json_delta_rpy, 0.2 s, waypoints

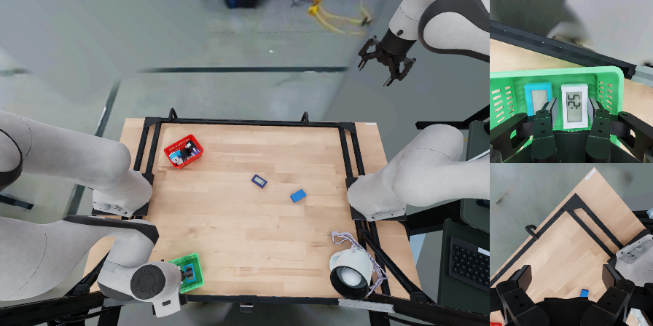R 296 -375 397, 0 0 -100, -70 -71 0, 85. L -298 253 36, -2 6 -100, -30 95 7, 39. Camera -258 30 930, 41 -1 -91, 2 -100 2

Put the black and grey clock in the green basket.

{"right": {"position": {"x": 0.0, "y": -0.1, "z": 0.1}}, "left": {"position": {"x": 0.2, "y": 1.3, "z": 16.5}, "rotation": {"roll": 0.0, "pitch": 0.1, "yaw": 0.3}, "grip": 0.47}}
